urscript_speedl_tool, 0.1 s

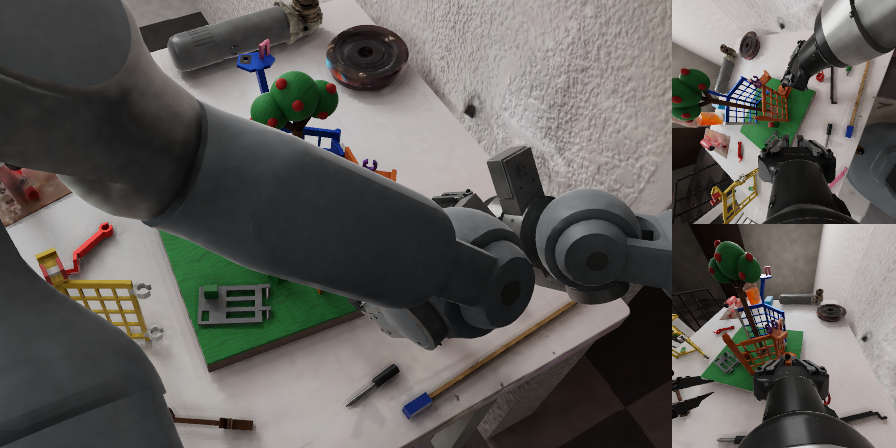R 131 715 534, -50 65 57, 79 7 61, 13. L 66 691 395, -18 88 44, 70 43 -57, 16. Camera 845, 6 81 58, 100 -8 0

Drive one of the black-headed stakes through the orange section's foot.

speedl(in_tool([-0.008, -0.003, 0.004, 0.00, 0.00, 0.00]), a=5) # right
rq_move(255) # right
speedl(in_tool([0.000, 0.000, 0.000, 0.00, 0.00, 0.00]), a=5) # left
rq_move(213) # left
